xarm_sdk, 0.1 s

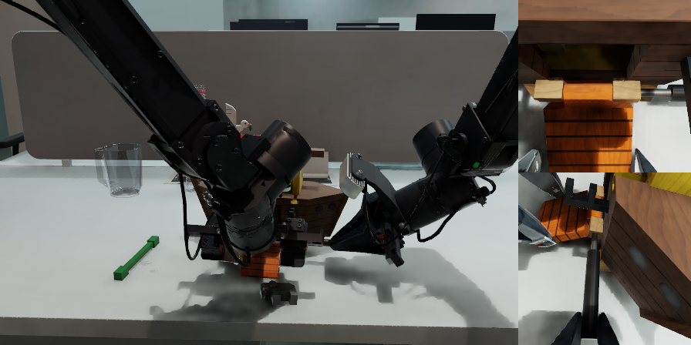R 391 -110 38, 25 79 -56, 96 -13 24, 10. L 362 3 24, 68 -9 -73, -13 -99 -1, 59. Camera -223 -18 306, 96 4 -26, 4 -100 0
right.set_servo_cartesian([390.9, -110.5, 38.4, 156.3, -52.6, 101.6])
right.set_gripper_position(96)
left.set_servo_cartesian([362.1, 3.2, 24.1, -179.4, -43.5, -8.2])
left.set_gripper_position(575)

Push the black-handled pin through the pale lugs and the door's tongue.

right.set_servo_cartesian([390.9, -110.5, 38.4, 156.2, -52.5, 101.7])
right.set_gripper_position(49)
left.set_servo_cartesian([362.2, 3.0, 24.3, -179.4, -43.5, -8.2])
left.set_gripper_position(568)
